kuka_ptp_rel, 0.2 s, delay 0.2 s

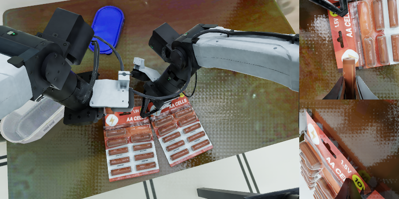R joints 32 129 88 -50 -46 0, 281 9 13, -39 60 -70, 36 -60 -71, 0. L joints -28 99 74 -57 17 66, 277 110 87, -3 -31 -95, -100 9 0, 13. Camera 118 51 547, 34 -11 -93, -15 -99 6

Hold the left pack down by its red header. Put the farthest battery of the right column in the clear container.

R: PTP_REL {A1 0.03, A2 -0.05, A3 -0.08, A4 0.06, A5 -0.01, A6 0.03}
L: PTP_REL {A1 4.00, A2 1.40, A3 2.37, A4 -2.79, A5 -1.75, A6 6.26}
L: GRIP(7.7)
